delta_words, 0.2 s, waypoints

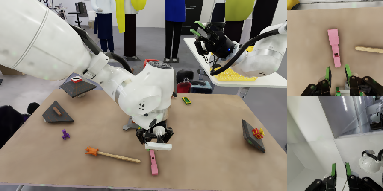R 190 121 597, -85 -51 -10, -48 84 -25, 23. L 49 522 394, -1 100 -4, -100 -1 -7, 35. Camera 577, 1 57 82, 100 -2 0

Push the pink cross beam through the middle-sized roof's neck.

R right 0 tipaway 0 L left 1 down 16 tipaway 0 close 1
